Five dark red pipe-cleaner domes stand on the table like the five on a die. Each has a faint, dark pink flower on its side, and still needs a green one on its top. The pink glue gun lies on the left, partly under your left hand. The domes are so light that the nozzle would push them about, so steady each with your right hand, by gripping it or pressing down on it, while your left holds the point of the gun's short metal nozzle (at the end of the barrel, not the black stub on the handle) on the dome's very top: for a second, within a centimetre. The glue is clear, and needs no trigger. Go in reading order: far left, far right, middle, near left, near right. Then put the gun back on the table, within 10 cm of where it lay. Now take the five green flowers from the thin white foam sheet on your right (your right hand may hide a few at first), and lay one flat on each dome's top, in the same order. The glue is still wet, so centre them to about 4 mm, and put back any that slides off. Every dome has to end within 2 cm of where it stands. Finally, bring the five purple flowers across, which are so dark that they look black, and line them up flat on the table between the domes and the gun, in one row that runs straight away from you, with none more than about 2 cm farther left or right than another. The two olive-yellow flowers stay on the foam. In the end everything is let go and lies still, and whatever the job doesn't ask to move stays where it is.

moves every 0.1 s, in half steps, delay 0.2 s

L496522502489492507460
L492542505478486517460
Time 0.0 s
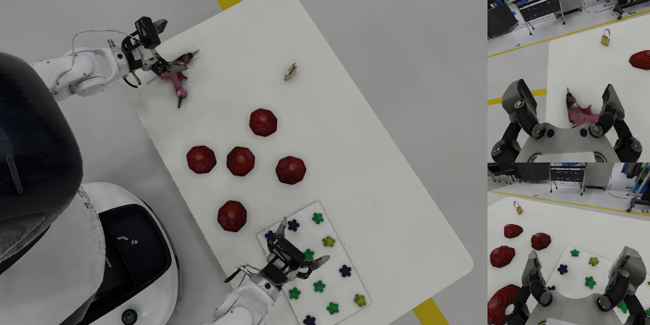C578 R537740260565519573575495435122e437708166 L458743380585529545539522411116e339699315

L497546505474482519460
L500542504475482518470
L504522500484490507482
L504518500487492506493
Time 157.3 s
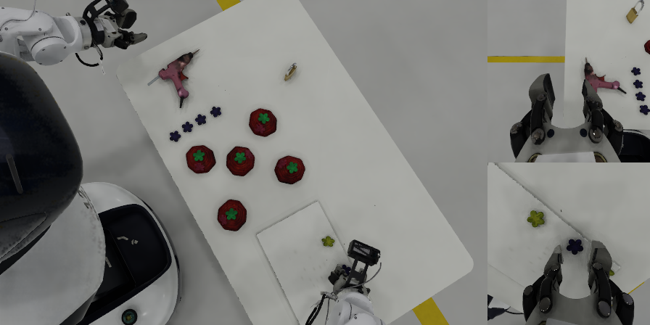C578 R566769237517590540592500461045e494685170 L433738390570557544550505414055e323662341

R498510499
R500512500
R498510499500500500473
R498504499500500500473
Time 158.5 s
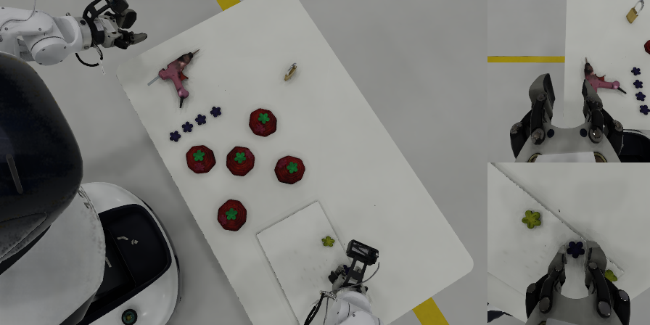C578 R566771237518590540592500461030e494686172 L433738390570557544550505414055e323662341

R498504499
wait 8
R498488499
R498474499
R486470522
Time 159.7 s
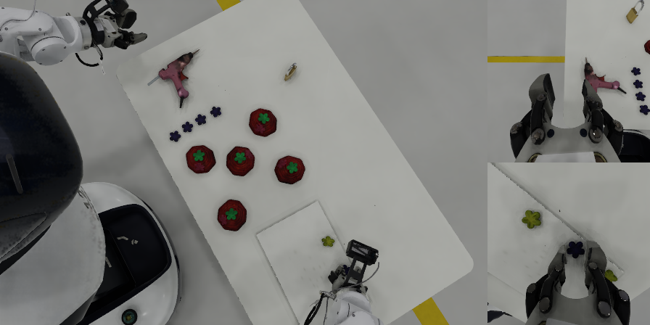C578 R565771237517590540592500461030e494686171 L433738390570557544550505414055e323662341

R476468546
R464472563503496499490
R467472562504496498490
R466474564504496498490
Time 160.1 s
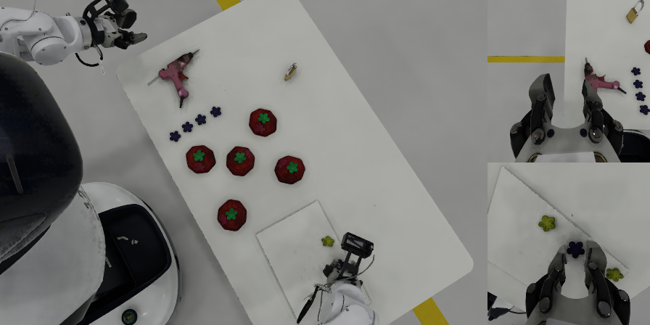C578 R559766245517590540592500461030e493686170 L433738390570557544550505414055e323662341

R463474561503496499490
R463474561503496499490
R463474561503496499490
R463476561503496499490
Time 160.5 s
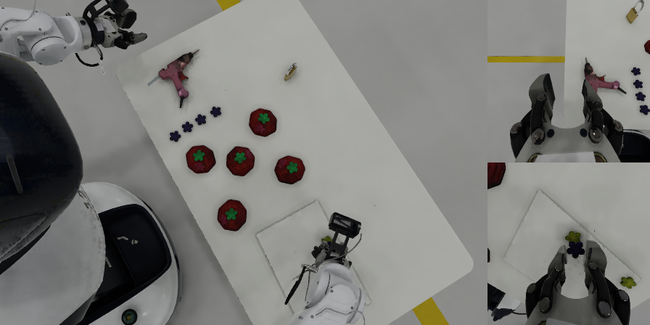C578 R552762255516590541593500463030e493688172 L433738390570557544550505414055e323662341

R466476564504496498490
R466478564504496498490
R464478563504496498490
R464480563504496498490e493520531
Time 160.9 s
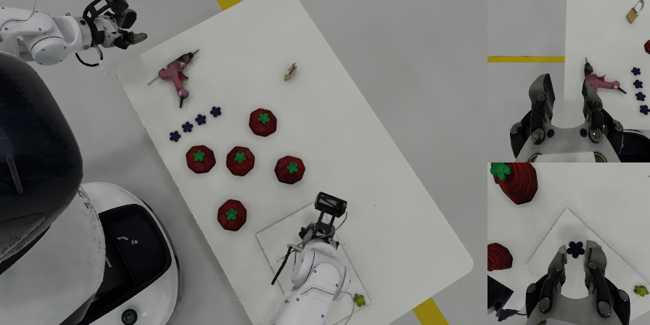C578 R543759269515589543594500466030e493691176 L433738390570557544550505414055e323662341

R464482563e493522535
R463486564504496500490
R464488563
R465490561
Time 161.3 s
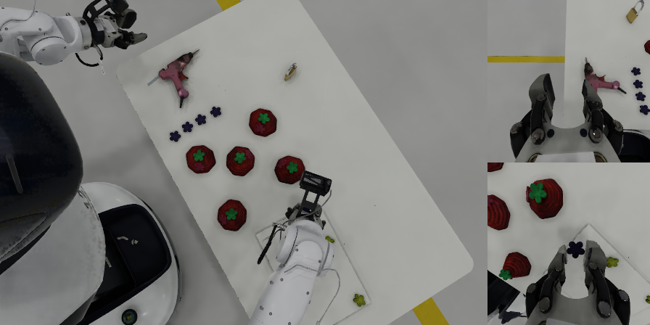C578 R536757279514588544595501468030e492694182 L433738390570557544550505414055e323662341

R465492561503496499490
R464492563504496498490
R466494559
R464494560501496498490
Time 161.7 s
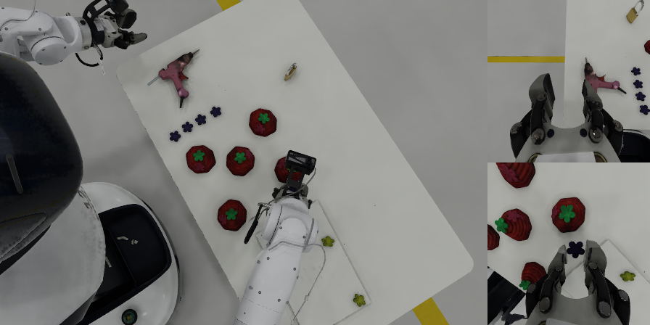C578 R528757292514588546595501470030e491697190 L433738390570557544550505414055e323662341

R465494561
R466494559503498499490
R466494559503496499490
R466496559
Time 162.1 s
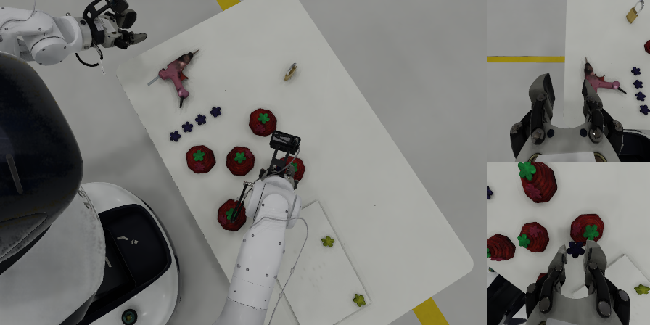C578 R519756304513587547596501472030e489699199 L433738390570557544550505414055e323662341

R465494561503498499490e481510550
R466496559503498499490e480508549
R465496558503498499490
R467496557
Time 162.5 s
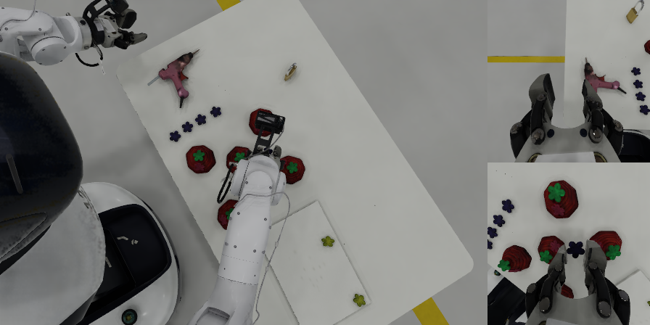C578 R510756317512587548597501475030e486700210 L433738390570557544550505414055e323662341

R466496559501498498490
R468498560501496498490
R468498560
R469502558503498499490
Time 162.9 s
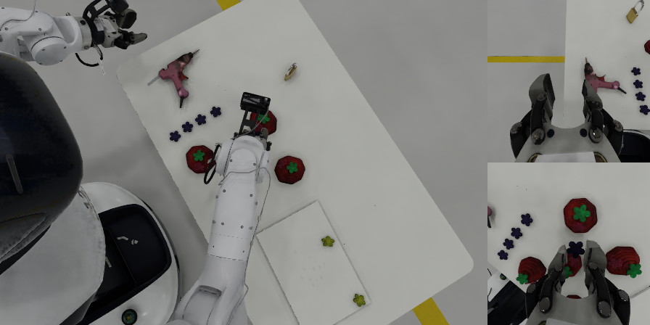C578 R502757328511586549597501477030e482700219 L433738390570557544550505414055e323662341

R467506557504498498490
R469514554
R468518556501498498490
R472526551
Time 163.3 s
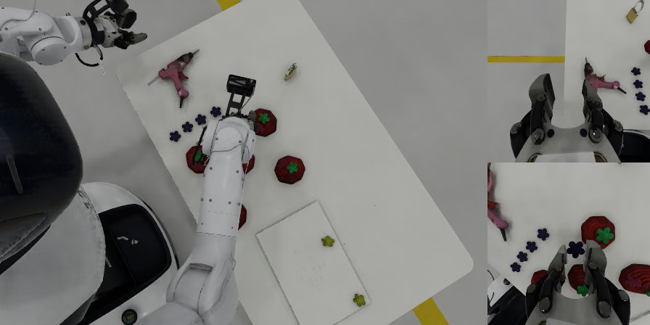C578 R493759341511585551598501479030e477698231 L433738390570557544550505414055e323662341

R477528542501498498490
R488522528
R495520520
R495518520
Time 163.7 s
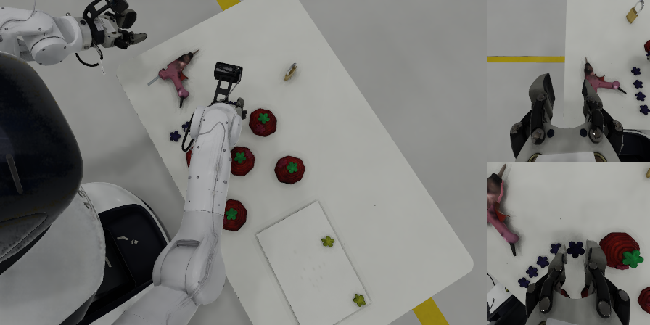C578 R488764349510585552598500480030e471695240 L433738390570557544550505414055e323662341

R494516517
R499512513
R502506508
R503504507
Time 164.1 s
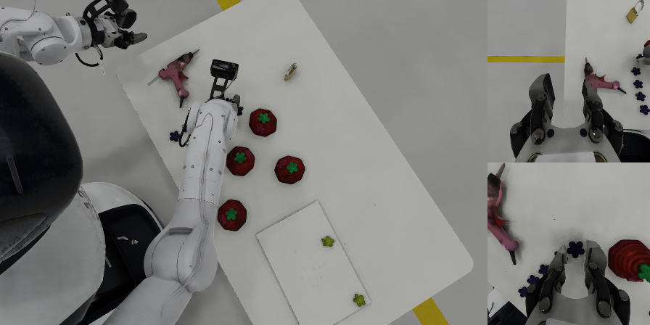C578 R486768352510585552598500480030e469693244 L433738390570557544550505414055e323662341

R503506507
R503508507
R504508505
R505508503
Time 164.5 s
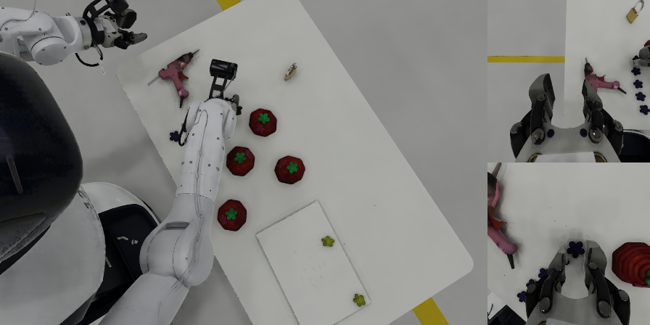C578 R485770353510585552598500480030e467691247 L433738390570557544550505414055e323662341

R505506503
R505500503500498500514
R505496503500498500510
R507494504501500498506
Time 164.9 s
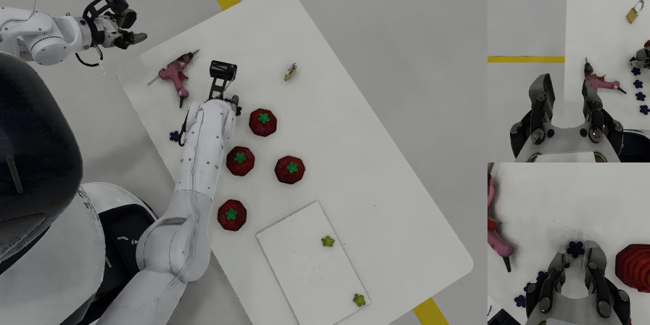C578 R485772353510585551598500481036e466690248 L433738390570557544550505414055e323662341

R505496503
R505496503
R503496502
R503496502
hold
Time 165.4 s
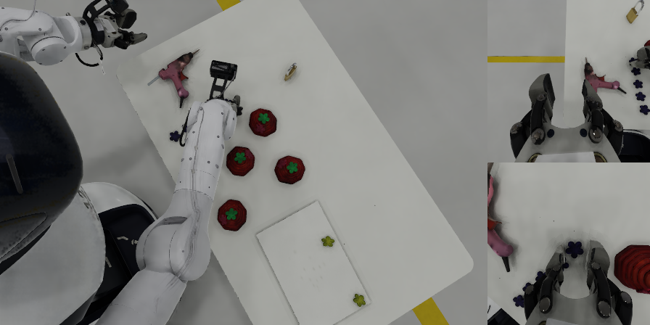C578 R485772353510585552598500481039e466690248 L433738390570557544550505414055e323662341

hold
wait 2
R501488498
R501474498
R500440496502500501540
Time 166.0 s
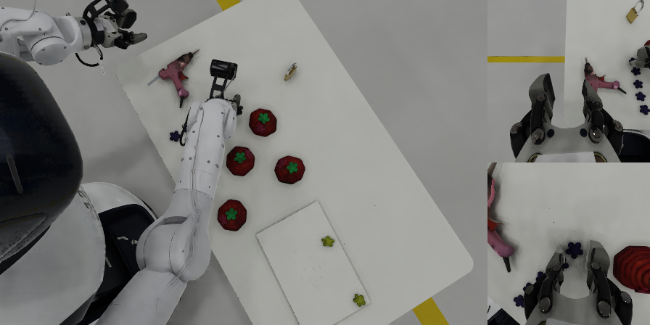C578 R486770353510585551598500481039e468691246 L433738390570557544550505414055e323662341

R502414489502500501540
R511416474505502499540
R517430457508506498530
R524458442508508498518
